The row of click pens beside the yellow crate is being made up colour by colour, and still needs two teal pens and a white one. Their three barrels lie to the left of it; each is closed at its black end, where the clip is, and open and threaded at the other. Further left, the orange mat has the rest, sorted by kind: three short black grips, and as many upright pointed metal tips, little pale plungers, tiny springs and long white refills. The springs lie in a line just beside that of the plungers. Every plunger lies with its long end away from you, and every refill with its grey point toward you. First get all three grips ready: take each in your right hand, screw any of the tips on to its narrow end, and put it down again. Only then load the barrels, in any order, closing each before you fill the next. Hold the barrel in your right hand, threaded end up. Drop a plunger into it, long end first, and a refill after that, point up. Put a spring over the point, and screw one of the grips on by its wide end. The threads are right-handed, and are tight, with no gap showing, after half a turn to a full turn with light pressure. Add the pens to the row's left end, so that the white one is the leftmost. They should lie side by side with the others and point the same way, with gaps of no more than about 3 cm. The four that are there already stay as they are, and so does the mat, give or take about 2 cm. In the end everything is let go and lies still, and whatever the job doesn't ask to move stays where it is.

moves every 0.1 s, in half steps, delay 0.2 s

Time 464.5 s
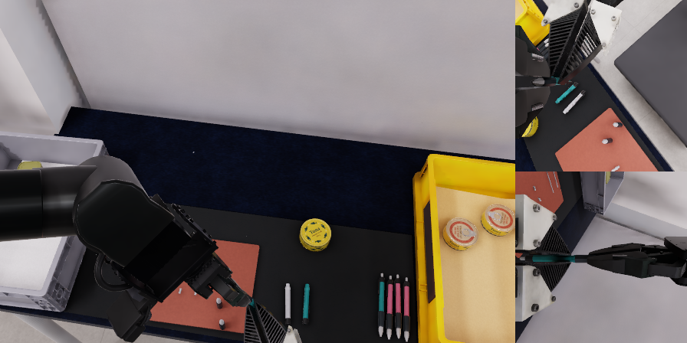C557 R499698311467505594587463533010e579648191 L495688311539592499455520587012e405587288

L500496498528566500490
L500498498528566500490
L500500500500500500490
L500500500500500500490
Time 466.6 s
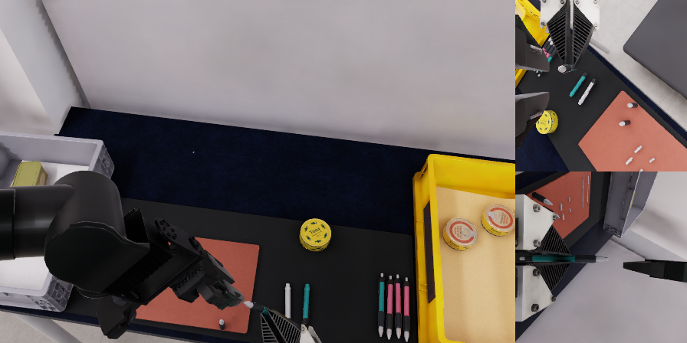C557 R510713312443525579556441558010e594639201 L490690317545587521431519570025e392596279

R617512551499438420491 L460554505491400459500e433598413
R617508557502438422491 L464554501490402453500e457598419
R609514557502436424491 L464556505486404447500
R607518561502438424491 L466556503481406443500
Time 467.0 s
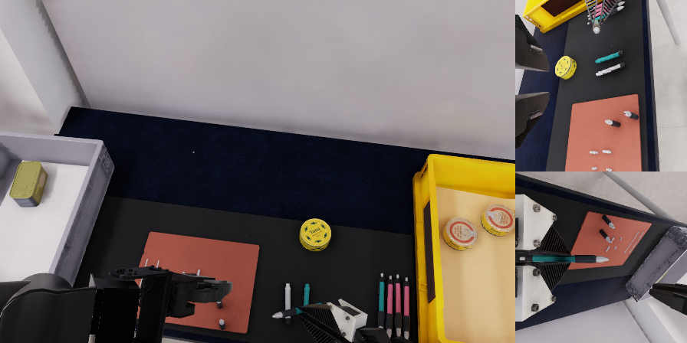C557 R526719315435557550496431572010e604627213 L483698322545576548411542517025e383611267

R596522564502438424491 L468558507473408444500
R581522564500436426491 L477556508467412442500
R575528562498436428491 L479550516465412443500
R567530563498438430491 L479546518463412441500
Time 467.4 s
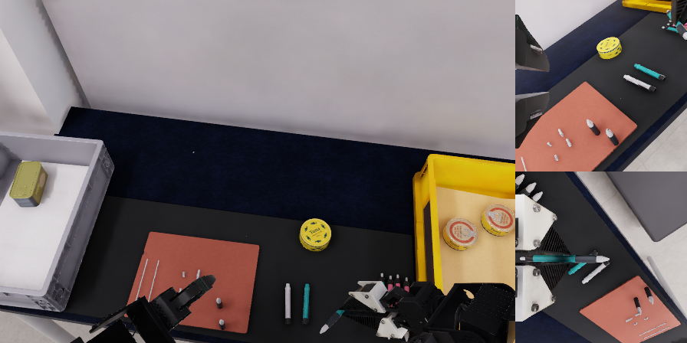C557 R548730319460589521431455557010e600620234 L476709324537569563446570454025e385628257

R553528556499446440491 L484542521465412439500
R540526547500452448491 L478542528467410438500
R517524533500472470491 L474546526471408438500
R493524519501488490491 L466548527473406440500
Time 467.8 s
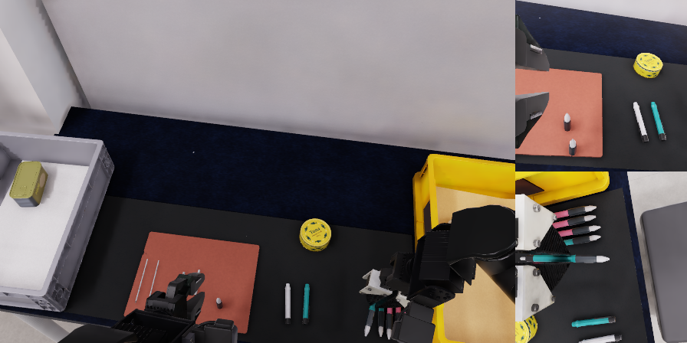C557 R564738326498599510403496524010e585616254 L474719327528572564517561423025e394644245

R495514508 L466554521473408440500
R500506500 L466552523475408442500
L465558517478418448500e609540435
L469562515482428455500
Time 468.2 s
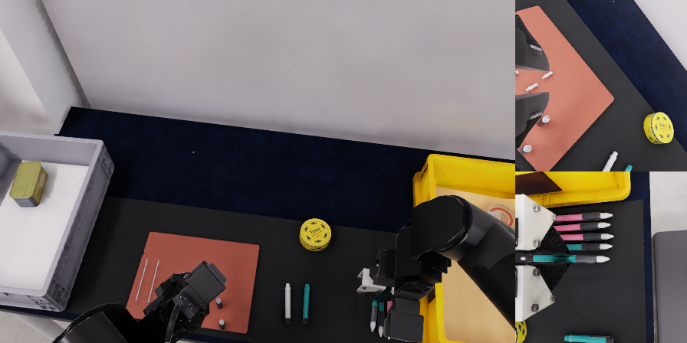C557 R563741329502599510402500518010e577616259 L471728332518574565581526448025e411657230

L475562508488450471500
L484558503493470483500
L488542501497486492500e489498513
L496528498e471496518
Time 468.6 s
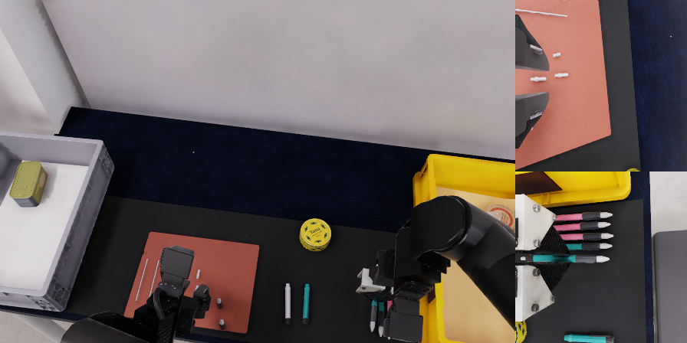C557 R563741329502599510402500518010e577616259 L467739334512576564598501480025e426662223

L492512505
hold
hold
L498498502
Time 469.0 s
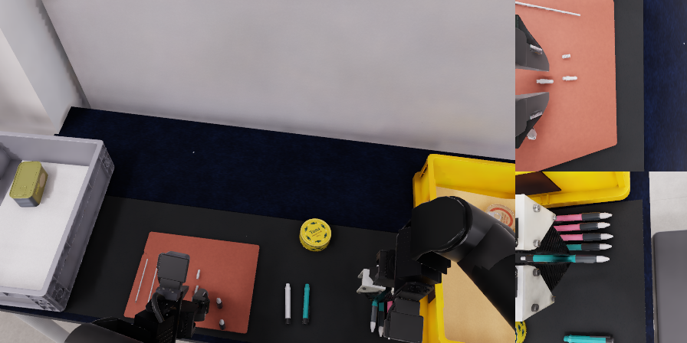C557 R563741329502599510402500518010e577616259 L467743333512577563598500482025e424661224

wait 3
R496510502
R492518503
R490524501
R488524501
R492522501
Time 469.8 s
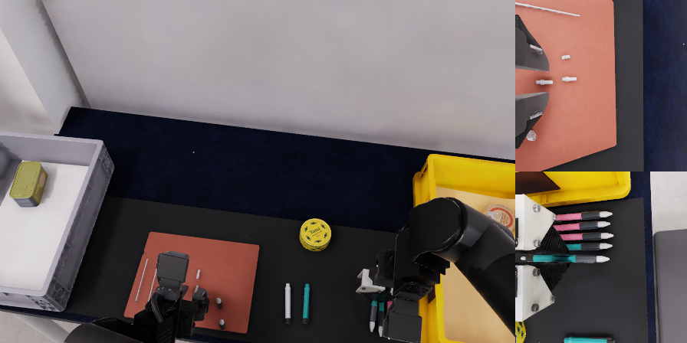C557 R563744329502599511402500519010e574617260 L466743334512576563598500482025e424661224

R494522500
R496520500e459506511
R496518498e457506512
R496516498e459506509
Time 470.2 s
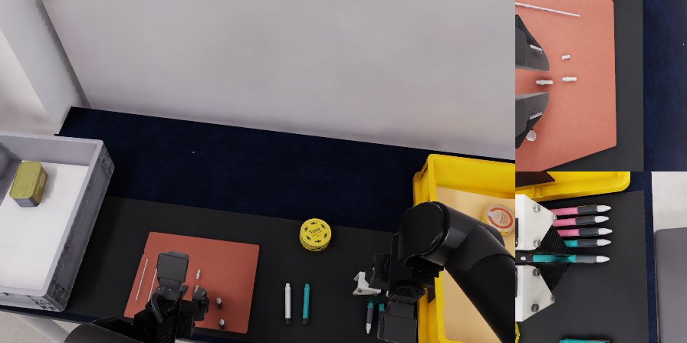C557 R562748330502599511402499519010e568618262 L466743334512576563598500482025e424661224

R496514496e461504509
R496510496e470502506
R496506494e478502506
R496504494e482500503
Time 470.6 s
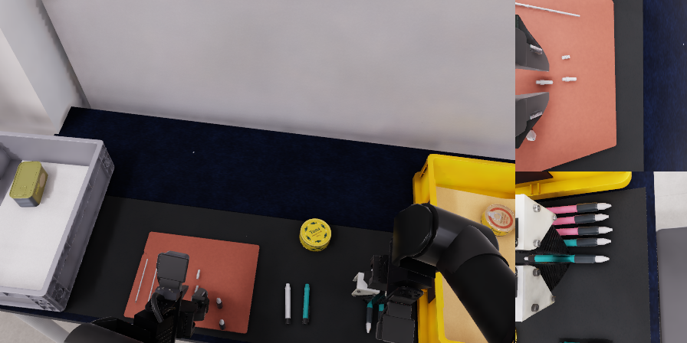C557 R562749330502599511402500519010e565619262 L466743334512576563598500482025e424661224

R498504494e482500505
R498504494e480500506
R498504494e480500506
R498504494e480500506
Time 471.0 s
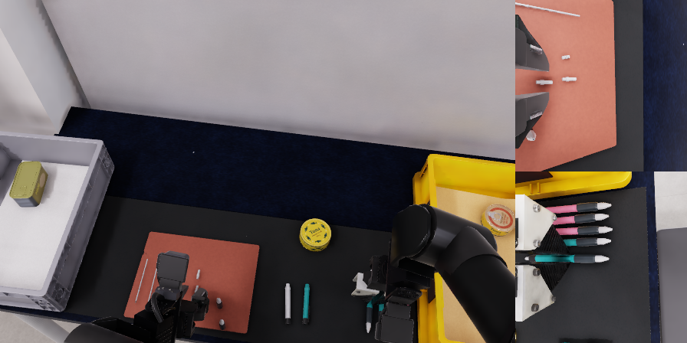C557 R562749330502599511402500519009e565619262 L466743334512576563598500482025e424661224

R498504494e480500506
R498504494e480498506
R498504494498500500514e480500506
R498502494498500500514e482500505
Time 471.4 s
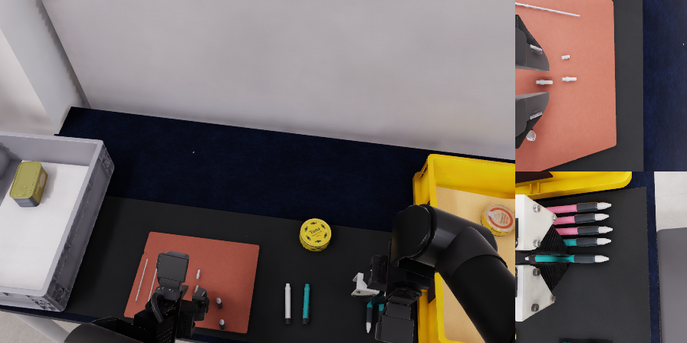C557 R562750330502599511402500519010e564619262 L466743334512576563598500482025e424661224

R496500496498500500512
R496500500500500500506e490498503
R500484498
R500468496
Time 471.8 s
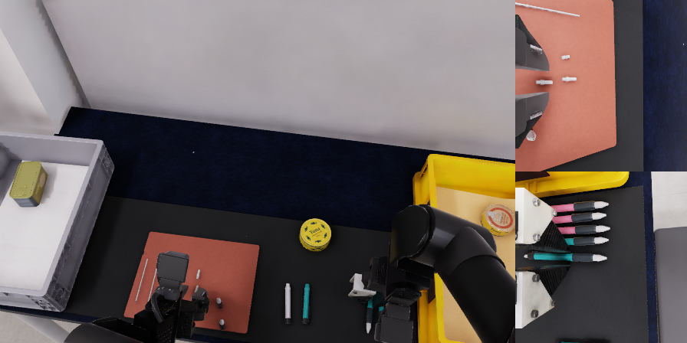C557 R561750329502599510402500519021e567619261 L466743334512576563598500482025e424661224

R497462492500528504500
R493460489501556508500
R478468480501576512500
R477480470499586512500
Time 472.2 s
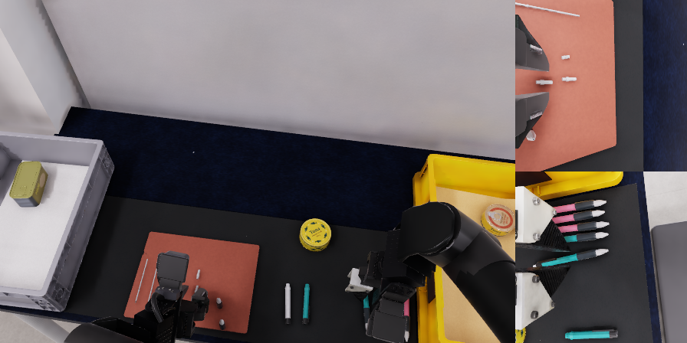C557 R558740330502599511410497544021e577623254 L466743334512576563598500482025e424661224

R465488465499594514500
R455492466499600516500
R447494468499602518500
R444494473499602518500
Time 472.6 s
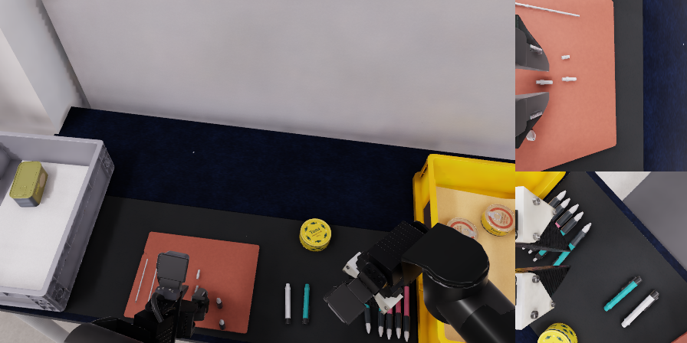C557 R553735327501599512460489591021e581632242 L466743334512576563598500482025e424661224

R436498483501600518500
R433502491501600518500
R432510502501602518500
R431514510501602518500
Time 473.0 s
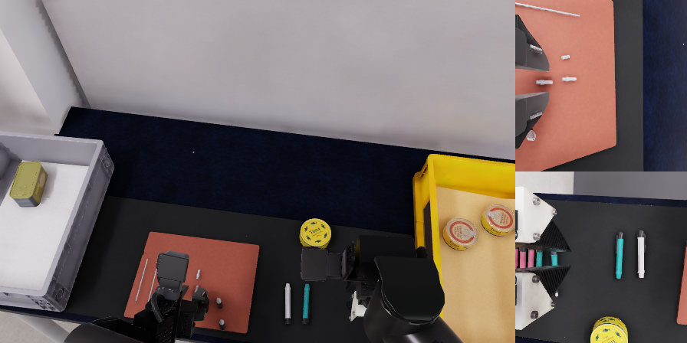C557 R546734325501599514534487593021e567641239 L466743334512576563598500482025e424661224

R431518516501602518500
R427518518501602518500
R434512523501598516500
R454508528501612514500e518434573
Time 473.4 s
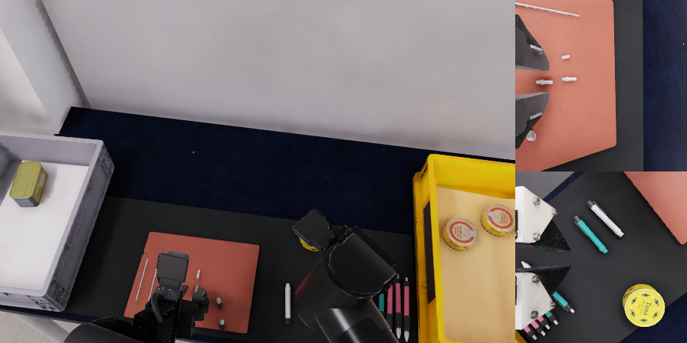C557 R537739327499599515581492558021e552641244 L466743334512576563598500482025e424661224

R461508517497624514500e525444560
R451504512495634516500e520458545
R458498503493620515500e517464537
R477496492489604511500e513468531
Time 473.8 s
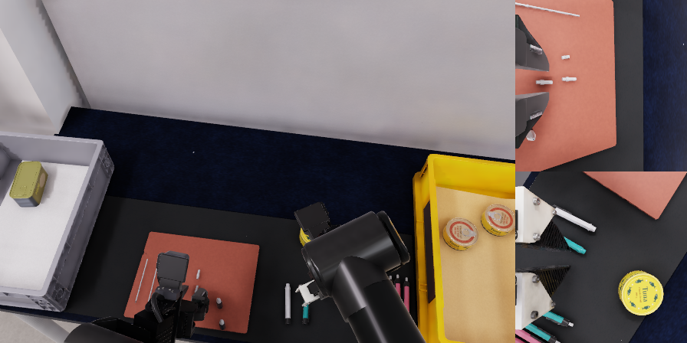C557 R530744334498598522596496529021e551636251 L466743334512576563598500482025e424661224

R498492480485584507500e510474525
R516492477484560503500e510480519
R523496484488534499500e505486512
R518500499496510498500
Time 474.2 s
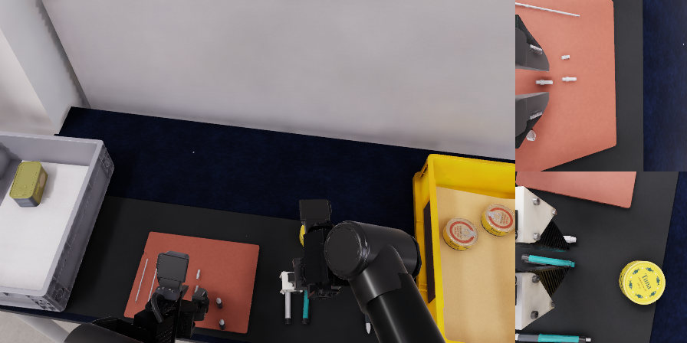C557 R527744332501599517600501491021e552633254 L466743334512576563598500482025e424661224

R506498503
hold
hold
R504502500
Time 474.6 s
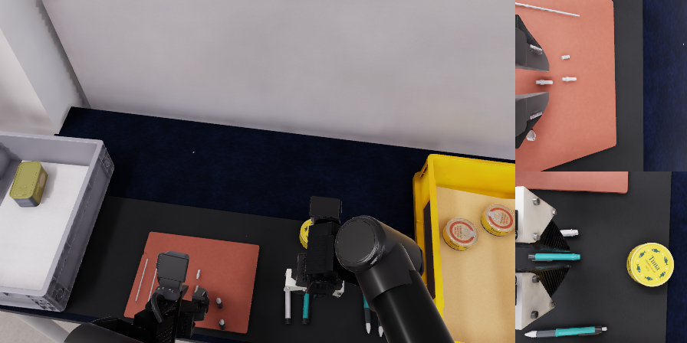C557 R528743332501599516599500489021e552632255 L466743334512576563598500482025e424661224

hold
hold
hold
hold
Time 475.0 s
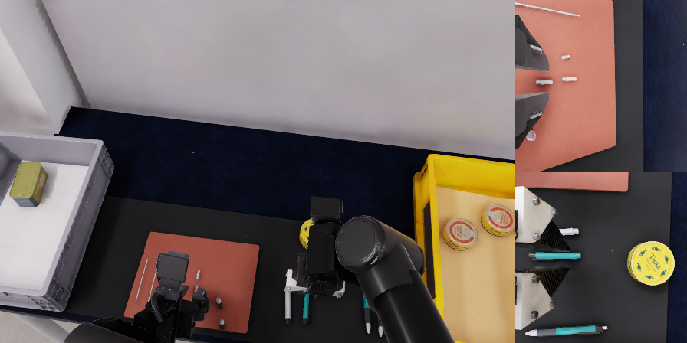C557 R529744332502599516599500489021e552632255 L466743334512576563598500482025e424661224

hold
R496508498 L500508502500498500488
R492516497 L500516502500498500488
R491524493 L502522502498498500490
R491526493 L504524502e488496521
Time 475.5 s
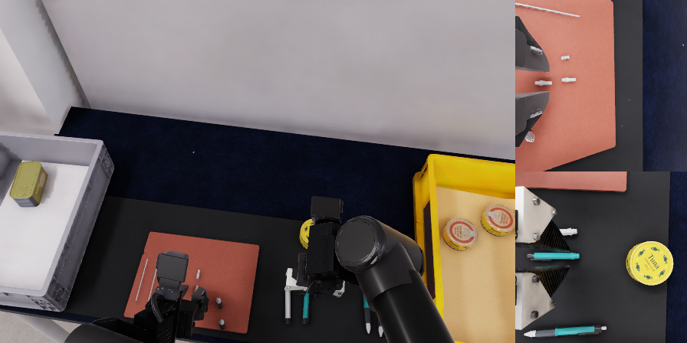C557 R528745332501599516599500488021e552632255 L466745334511576564599500483016e424661226

R496522496 L504522502e482494522
R498518498 L496522500
R502510502 L502514498
R502506500 L502508498
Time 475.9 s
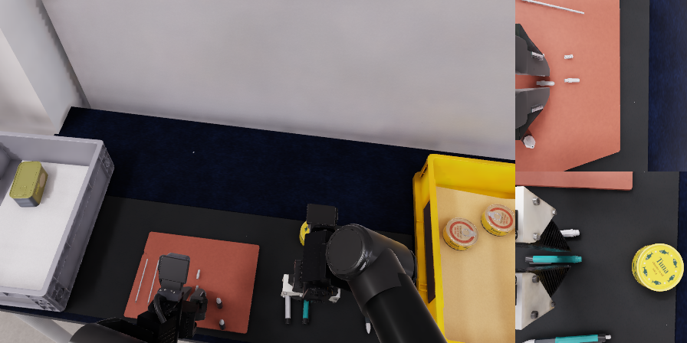C557 R527750331501599516599501489021e550631256 L466748334511577563599500484014e423661228

L504504500e489496509
Re500492506 L504502500e489496509
Re500492506
R510500501
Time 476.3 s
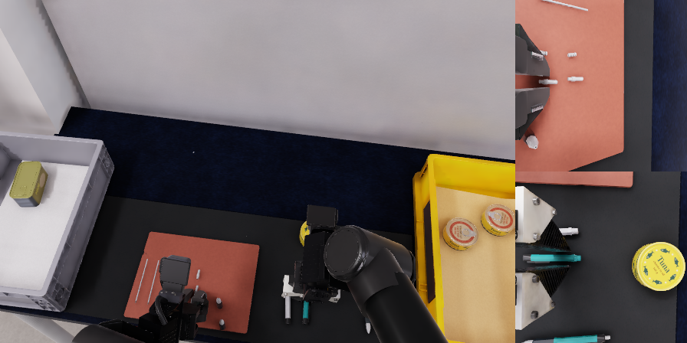C557 R526750331500599516599501489021e550631256 L466749334511577563599500484014e422661229

R508500501
hold
hold
hold
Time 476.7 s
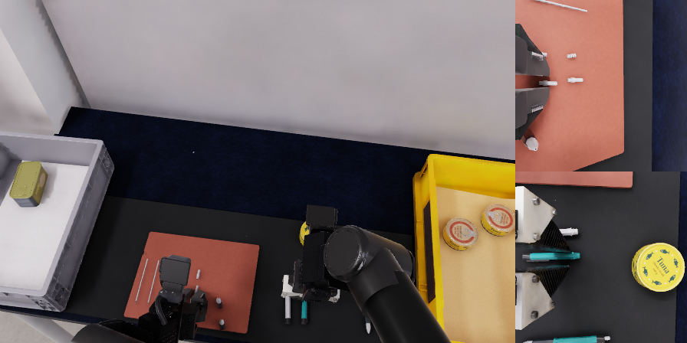C557 R527750331501599516599500489021e551630257 L466749334511577563599500483014e421660229

hold
hold
R500500500500498500479 L500500500500500500486
R500500500500498500479 L500500500500500500486
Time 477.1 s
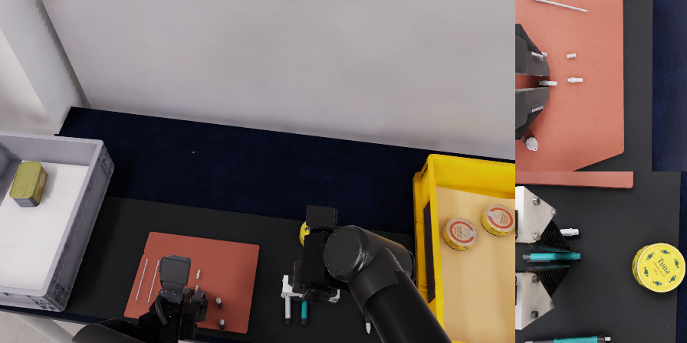C557 R527750331501599516599500489019e551630257 L466749334511577563599500483011e421660229

R500500500500500500484 L500500500500500500491
R500502498500500500492 L500500500500500500495
R498502498500500500492 L500500500500500500495
R498502498500500500492 L500500500500500500495
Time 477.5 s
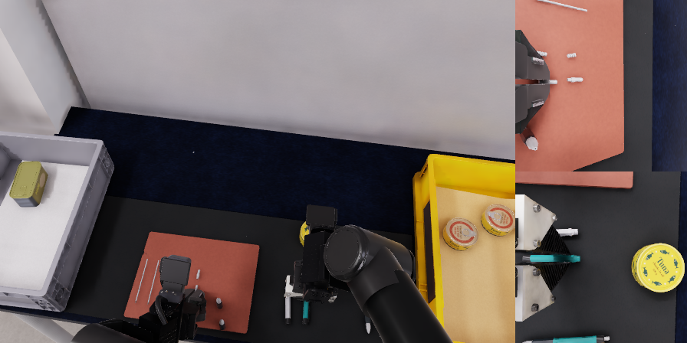C557 R528750331502599516599500489009e551631256 L467749334511577563599500483005e422660229

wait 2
R496486498502498500492 L504484498496494496495
R494472497506498502492 L506466498491488493495
R479450486535488505492 L522438494472466478495
R470438472559478507492 L533424487453444464495
R455440443577470510492e646586275 L540414499448434456495e584496543
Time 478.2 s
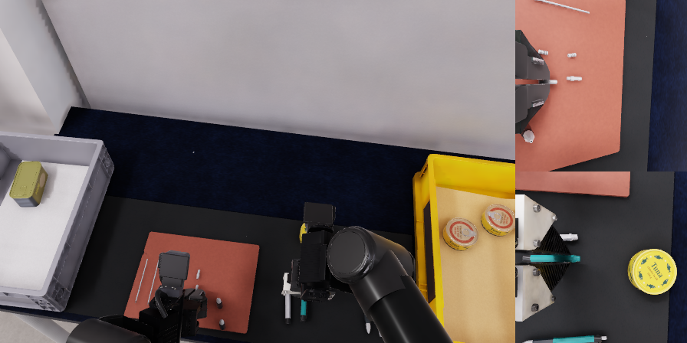C557 R524742334499596529600503493009e561638243 L470743331509586551599488502005e427660232

R445440422589466511492e641556264 L530426502446432456495e539488559
R424450400595460512492e609530268 L528448494442432457495
R422482378581462509492e553514313 L535458489438428455495
R452514402545476504492e515506392 L520480494464458475495
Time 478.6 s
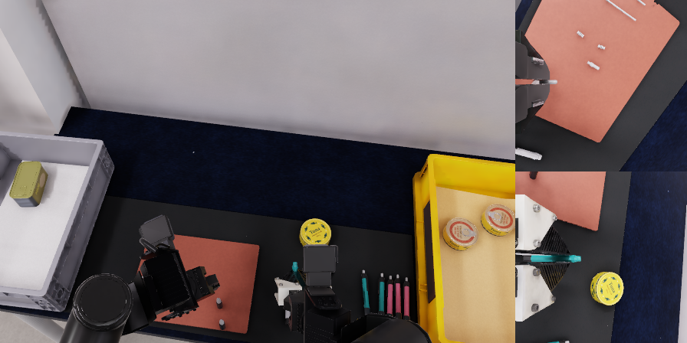C557 R514728331484561577599506516009e575648216 L479728329522595520577470556005e436659238

R458526423539480505492 L518486495466462477495
R458512453551480506492 L533476485449444462495e496492524
R466526457528488504492 L522484494466460475495
R473532466512494501492 L516486495466462479495
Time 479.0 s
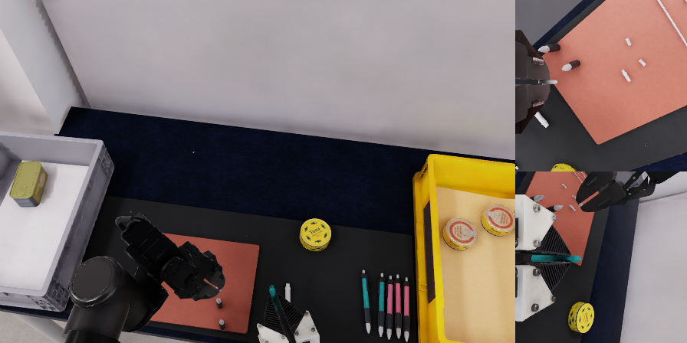C557 R506726321470532590595502531009e576650200 L484724327539592503549477584005e437658243

R477500490518494503492 L531476487449442464495
R485506493510496501492 L539468489440432457495
R492506501 L537472487440434457495
R494496504 L537478487447440462495
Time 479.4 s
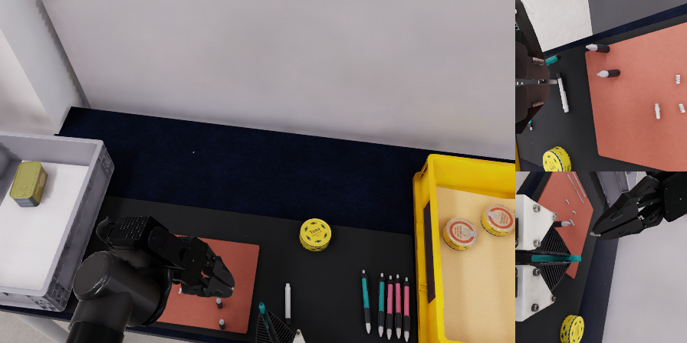C557 R503730315467525591594500535009e567653199 L491718325564576492506506600005e438657245

R496496504 L535486487451444466495
R498498504 L531500483466462475495
R498498504 L525510484479476486495
L519514486489488493495
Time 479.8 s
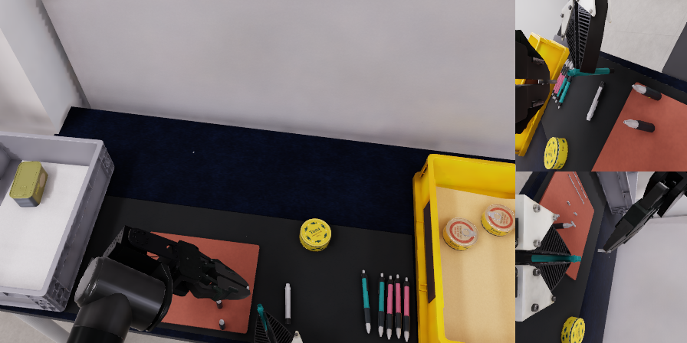C557 R502730316466524591594500535009e566654200 L498716322581558496478537590005e438658243

L511514489
L505510494e480500502
L502506496e480500502
L494506498
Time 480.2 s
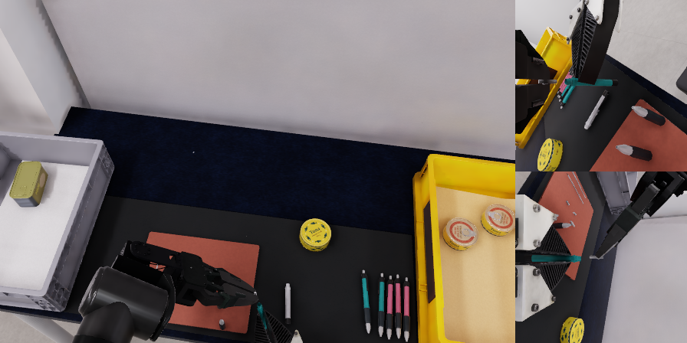C557 R502730316466524591594500535009e566654200 L501717321583555498476540588005e437658242

hold
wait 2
L500504500
L502508500
L502508498
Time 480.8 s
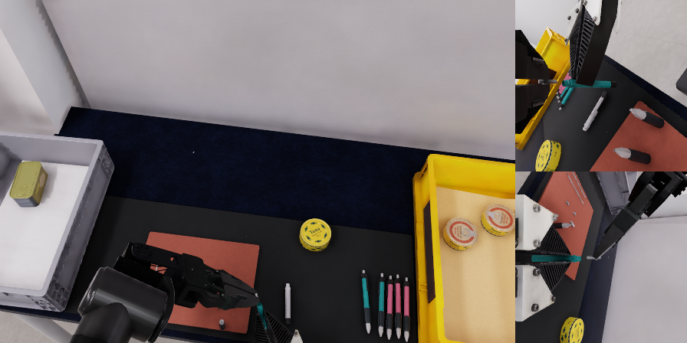C557 R502730316466524591594500535009e566654200 L500718321583556497476540588005e435658242

L502506498e471498508
L504506498e465496509
L498512496
L506506496
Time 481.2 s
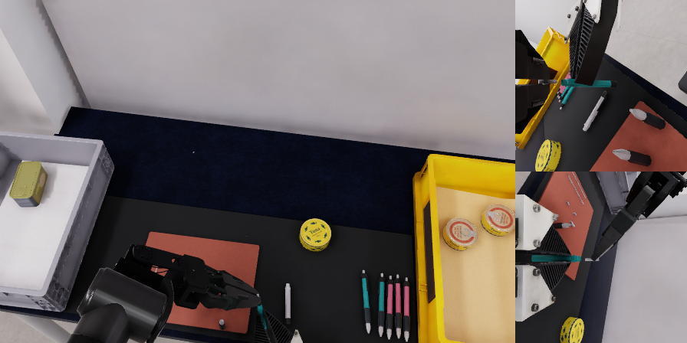C557 R502730316466524591594500535009e566654200 L500720320583556498475540588005e432658242

L502508496
L502508496
L502508496e488498503
L504508496e488498503
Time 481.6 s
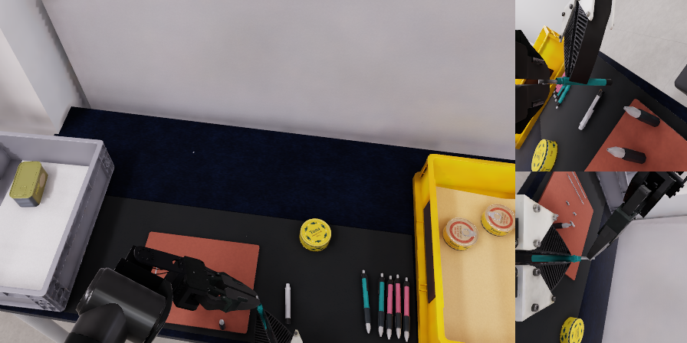C557 R502730316466524591594500535009e566654200 L501720320582557498476539589005e430658243

L500508496
hold
hold
hold
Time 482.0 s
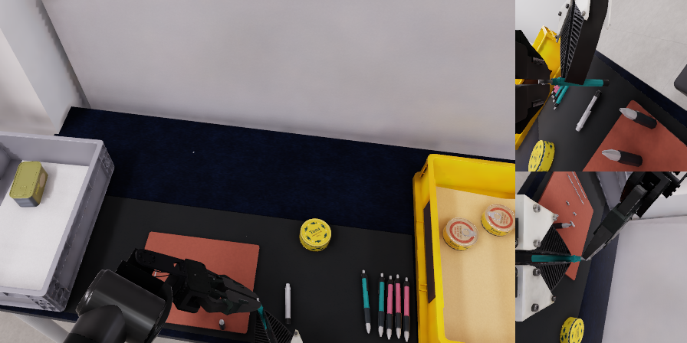C557 R502730316466524591594500535009e566654200 L501722320582556497476540588005e429658243

hold
L500500500500500500521
L500500500500500500521
L486490501504504504518
L472480502506508505508
L442482507528532522500
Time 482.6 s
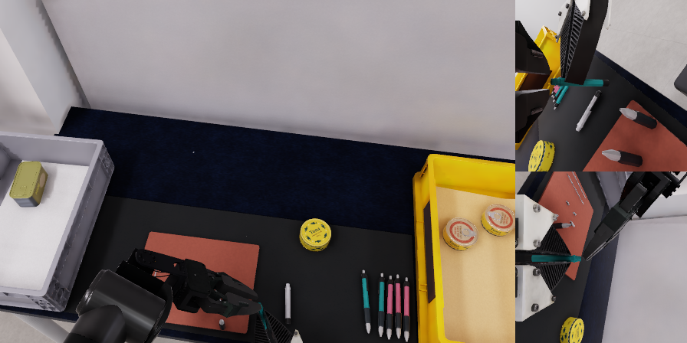C557 R502730316466524591594500535009e566654200 L500720320582558497477538590024e426657244

L421490511549556538500
L411492517560568547500
L413494515562574549500
L415502515564576549500
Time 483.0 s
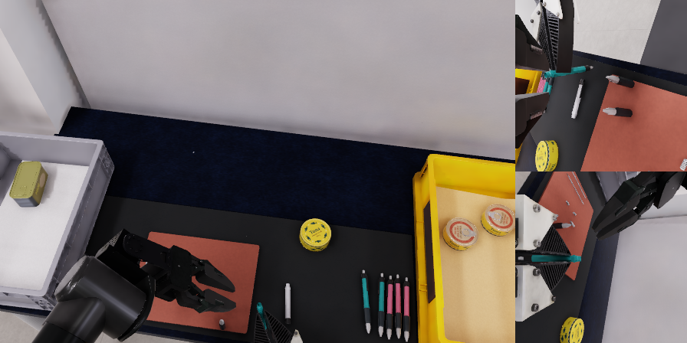C557 R502730316466524591594500535009e566654200 L485719322564576493502508600025e416654247

L415508515564576551500e417454519
L419522515564576551500e423456512
L423530514564576551500
L427544510562576551500
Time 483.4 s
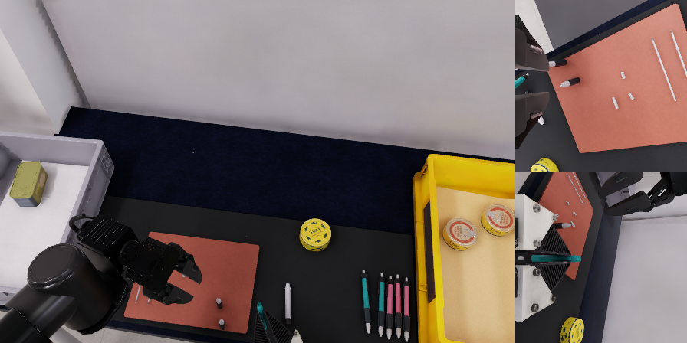C557 R502730316466524591594500535009e566654200 L466722327530595509557474578025e400646250

L431552510560576551500
L436560507558572549500
L438562505556568548500
L448562498545558538500
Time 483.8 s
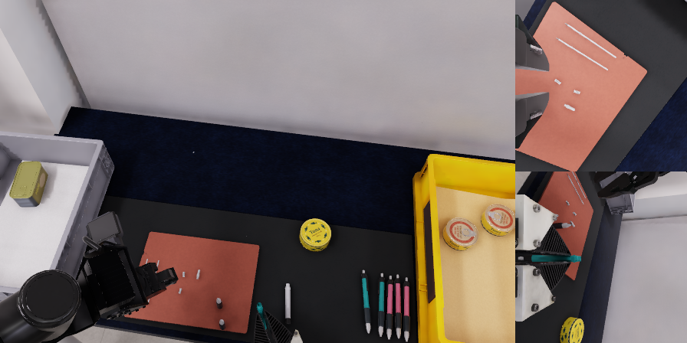C557 R502730316466524591594500535009e566654200 L450731332508589545595479523025e390640248

L455560494535546531500
L472544496518522519500
L489534491502504506500
L504510500
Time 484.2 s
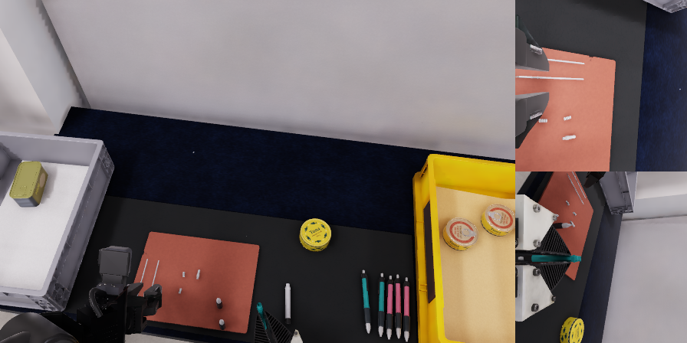C557 R502730316466524591594500535009e566654200 L441742332507577564599500488025e387640245

hold
hold
hold
L502508500500500500486
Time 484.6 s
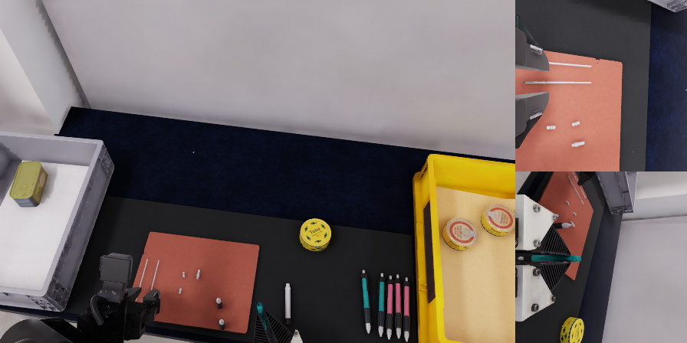C557 R502730316466524591594500535009e566654200 L441743333507576564599500489025e388641245

L502516498500498500486
L502522498500498500489
L500526496500498500495
L500524498
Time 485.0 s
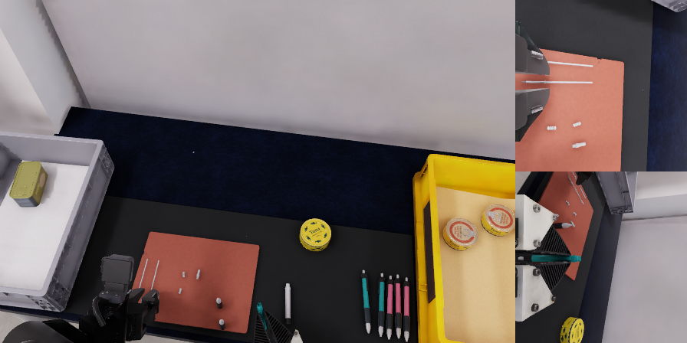C557 R502730316466524591594500535009e566654200 L442745333507576564599500489013e390642245

L500520498
L500512500
L500506500
hold
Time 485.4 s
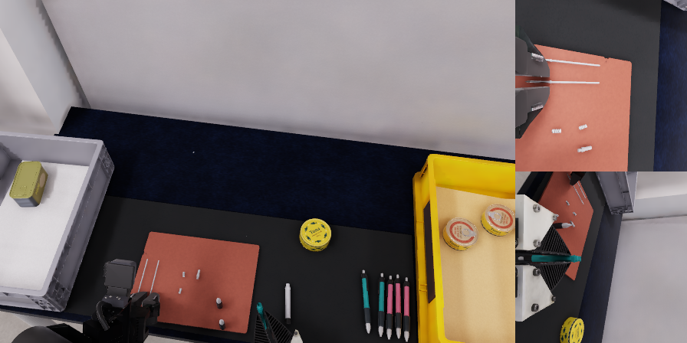C557 R502730316466524591594500535010e566654200 L441749332506576564600500490012e392644244

hold
hold
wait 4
L500502500498500500488
L500502500498500500488
